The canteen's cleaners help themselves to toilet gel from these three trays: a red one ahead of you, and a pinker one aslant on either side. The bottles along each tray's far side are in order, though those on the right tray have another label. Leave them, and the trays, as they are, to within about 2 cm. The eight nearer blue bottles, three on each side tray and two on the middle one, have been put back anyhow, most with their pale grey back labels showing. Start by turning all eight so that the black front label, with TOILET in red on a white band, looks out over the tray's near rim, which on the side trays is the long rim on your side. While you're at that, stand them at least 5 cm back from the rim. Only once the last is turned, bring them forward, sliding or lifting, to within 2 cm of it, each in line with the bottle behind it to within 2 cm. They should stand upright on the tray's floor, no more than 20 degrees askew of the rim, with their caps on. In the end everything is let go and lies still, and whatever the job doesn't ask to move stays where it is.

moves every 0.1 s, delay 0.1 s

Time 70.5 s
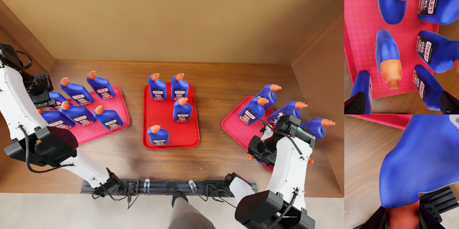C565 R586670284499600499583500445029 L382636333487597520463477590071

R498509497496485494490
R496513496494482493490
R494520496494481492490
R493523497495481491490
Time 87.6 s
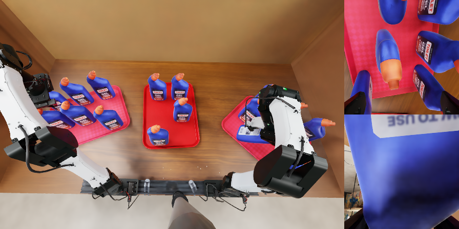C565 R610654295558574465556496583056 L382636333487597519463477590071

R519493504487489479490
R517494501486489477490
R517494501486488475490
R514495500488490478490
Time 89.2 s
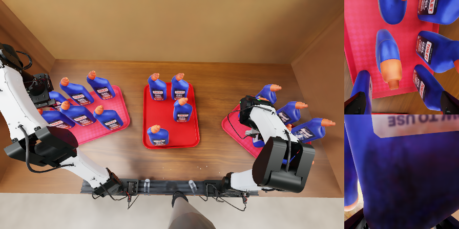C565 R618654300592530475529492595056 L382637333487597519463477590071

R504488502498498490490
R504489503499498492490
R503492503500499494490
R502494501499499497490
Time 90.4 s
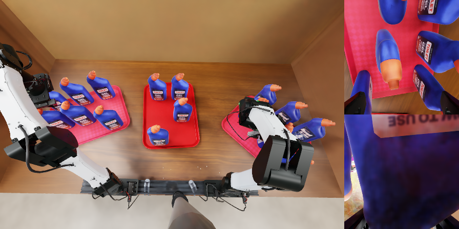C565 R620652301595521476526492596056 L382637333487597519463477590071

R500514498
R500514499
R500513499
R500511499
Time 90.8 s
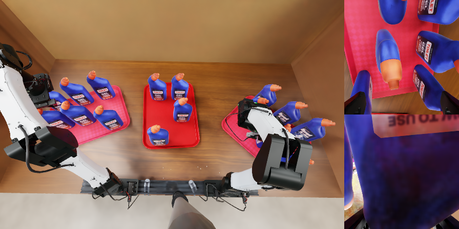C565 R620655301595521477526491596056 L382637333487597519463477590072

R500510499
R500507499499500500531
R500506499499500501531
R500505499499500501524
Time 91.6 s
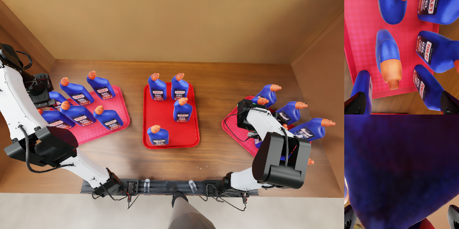C565 R620654302597514478523490597086 L382637333487597519463477590072

R478510500499502508500
R475506507509499509500
R478502511522497509500
R480498507521495513500
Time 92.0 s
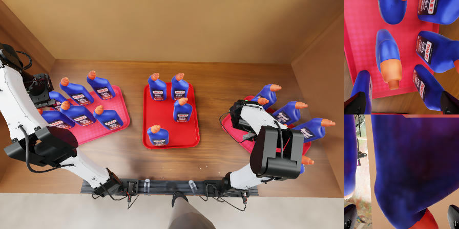C565 R615655302596518481520496598086 L382637333487597519463477590072

R479495501513493515500
R485499497505497516500
R491503497503501516500
R495504499506505517500
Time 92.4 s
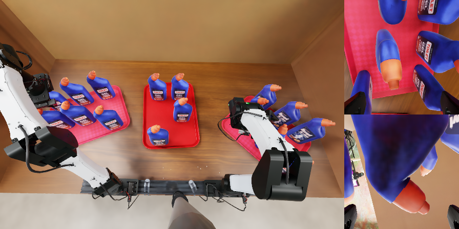C565 R610652304595529491515479597086 L382637333487597519463477590072

R497499500510507517500
R497495501512508517500
R498495499513509517500
R497495500514510517500
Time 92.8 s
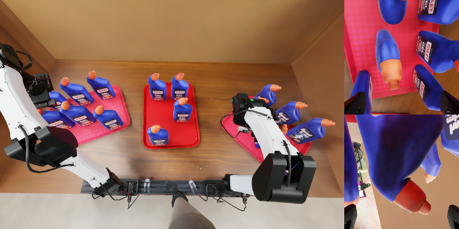C565 R609650304591540489522476595086 L382637333487597519463477590072

R497495500514511516500
R496495501515511516500
R496496501515511516500
R496497501515511516500
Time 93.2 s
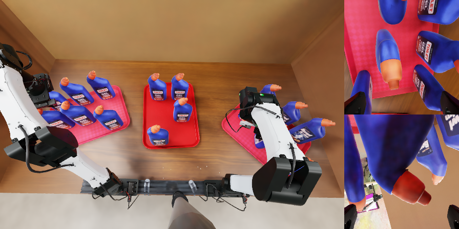C565 R609648304585551486533469589086 L382637333487597519463477590072

R495497501515511516500
R495496501515512516500
R495496501515512516500
R494496502515512516500
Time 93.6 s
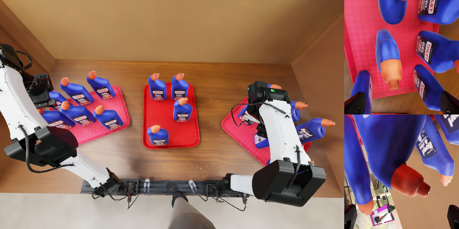C565 R610645304578561484545463581086 L382637333487597519463477590072

R494497503514512516500
R495497503514512516500
R496498504514513516500
R496499504514513516500
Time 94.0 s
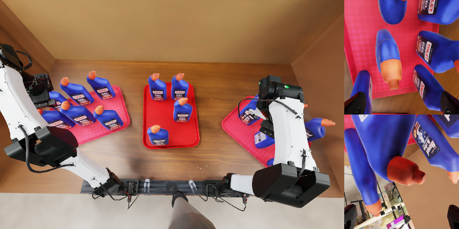C565 R610642303569570485557459571086 L382637333487597519463477590072

R496498505514513516500
R496500505514513516486
R496501506515514516486
R496503506514514516493
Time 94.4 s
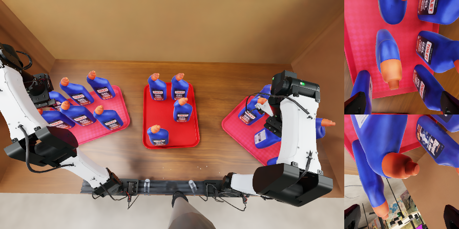C565 R611640303560578485569457558076 L382637333487597519463477590072

R495503506515513516500
R495502507515513515500
R495501507515513515500
R495501508515513515500
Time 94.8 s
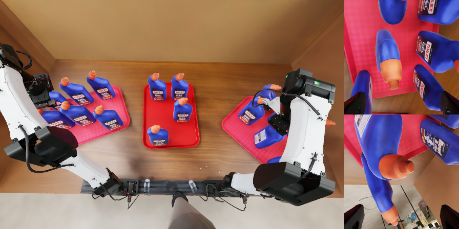C565 R613639303551585488580458543072 L382637333487597519463477590072

R495502508515513515500
R495501508515513515500
R495500508515513515500
R495500508516513515500
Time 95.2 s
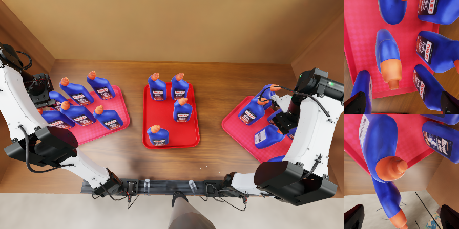C565 R614638303543590492588461527072 L382637333487597519463477590072

R494500509516512515500
R494499509515512515500
R494498510515512515500
R495498510514513516500
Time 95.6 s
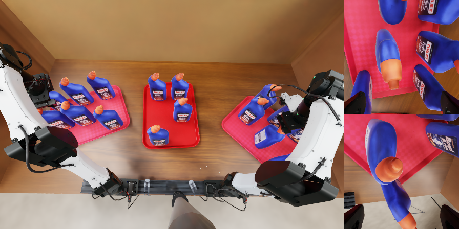C565 R615638302534594497593466512072 L382637333487597519463477590072

R495498510514513516500
R495498511514512516500
R495497512514512516500
R495497512515512516500
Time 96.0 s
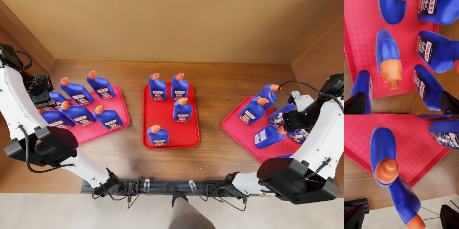C565 R616637302525597502597475497072 L382637333487597519463477590072

R495497512515512515500
R493497511512509513500
R492497512510505510500
R493497512508503508500
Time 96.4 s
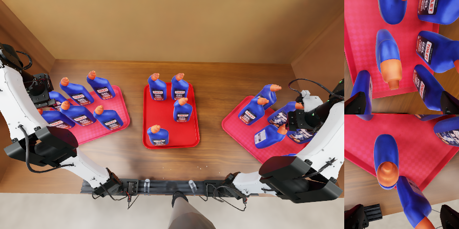C565 R617637302518598507598483485072 L382637333487597519463477590072

R494497511507502507500
R495497510506502506500
R494498509506502506500
R495498507505501505500
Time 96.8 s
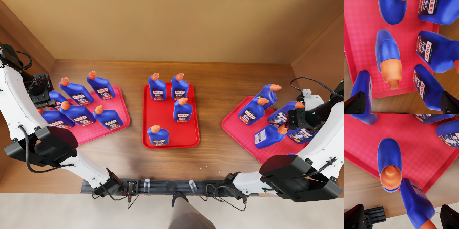C565 R616636303516598510598486484072 L382637333487597519463477590072

R496499505504500504500
R497499504502500502500
R498500502
hold
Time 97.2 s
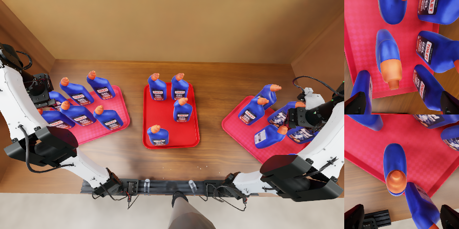C565 R615636305512598513598490482072 L382637333487597519463477590072

hold
hold
R499515499497499502495
R499530498494498504495
R498538497492498506500
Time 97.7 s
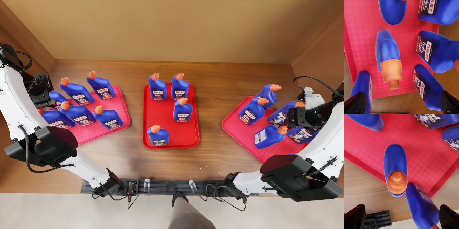C565 R615638305511599513598491482069 L382637333487597519463477590072

R497542496491497507500
R498545497491497507500
R498541496491497507500
R497540496493498505500
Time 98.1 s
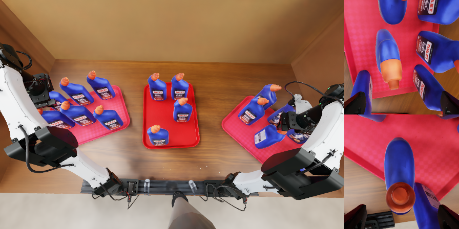C565 R615650305504600505598497483068 L382637333487597519463477590072

R498540497496498503500
R497529496497498502460
R496516494497498501460
R498507496499498500460
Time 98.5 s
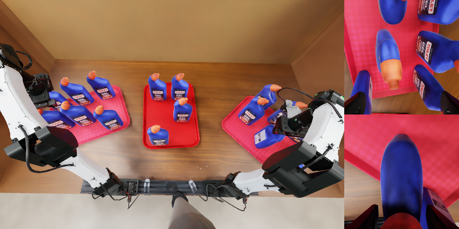C565 R615660305501600502599499483041 L382637333487597519463477590072

R498507496499498500464
R498507496499498500464
R498507497499498500464
R498492497
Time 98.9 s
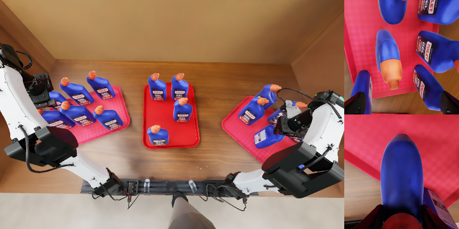C565 R615660305501600502599499483036 L382637333487597519463477590072

R498477497500498499490
R501467499501498498490
R504469503503519496490
R508476507505540494490
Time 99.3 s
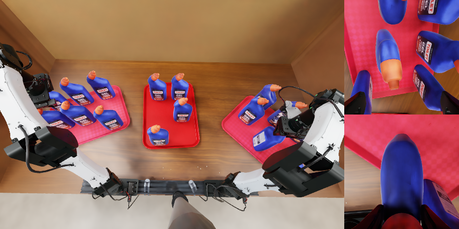C565 R613657302497600498598502483036 L382637333487597519463477590072

R507484506504561495490
R506486504504573496490
R506486504504579496490
R505486504504582496490
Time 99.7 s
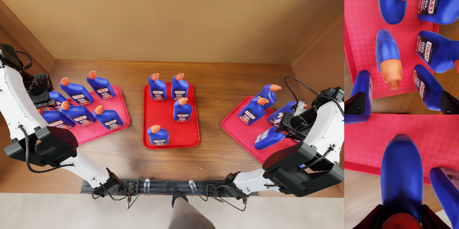C565 R613655303499600498576500435036 L382637333487597519463477590072

R505486505504584496490
R505486504504585496490
R505486504504583496490
R505486504504580496490
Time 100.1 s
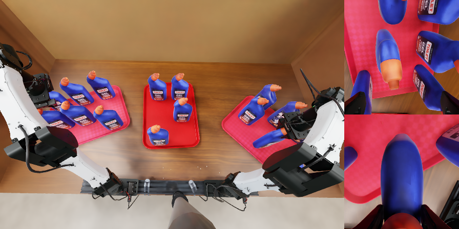C565 R614655304499600497508497400036 L382637333487597519463477590072

R496486502504565496490
R488486500504551496490
R480486496504541496490
R474485494504535496490
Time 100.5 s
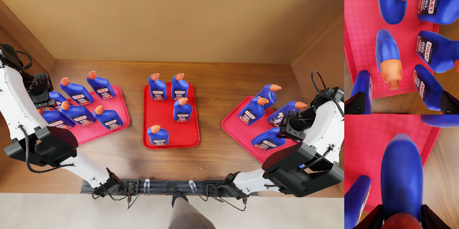C565 R612655304497600497448496414036 L382637333487597519463477590072

R481484495504525495490
R491490497504516495490
R498496498503509496490
R500500498503505496490
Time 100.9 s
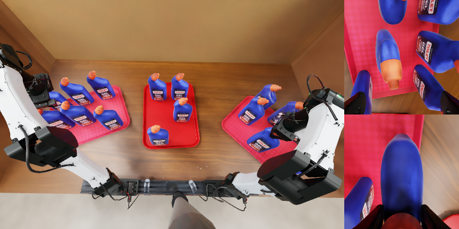C565 R607655303497600498430497428036 L382637333487597519463477590072

R500500498503503496490
R500499498503502496490
R500496498503502496490
R500494499503501496490
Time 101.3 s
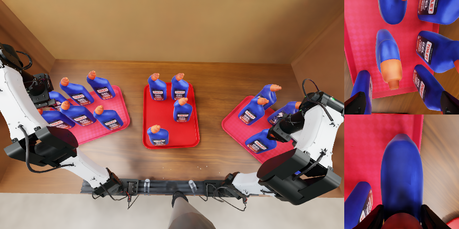C565 R606659303497600497429496430036 L382637333487597519463477590072

R500496499502501496490
R501499499501501497490
R501502499
hold
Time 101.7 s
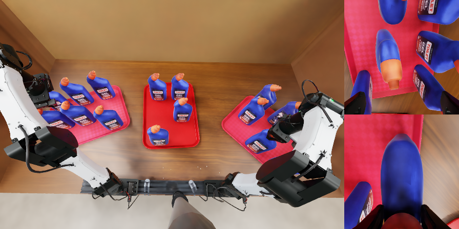C565 R606659302497600498428497430036 L382637333487597519463477590072

hold
R502501500
R502501500
R502501500
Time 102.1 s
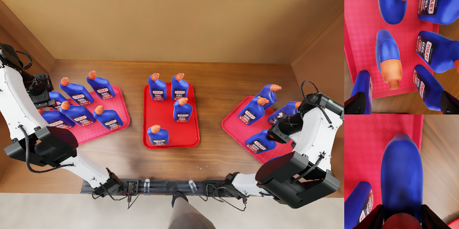C565 R606659302498600499428498431036 L382637333487597519463477590072

R502501500
R503501500
R503501500
R503501500
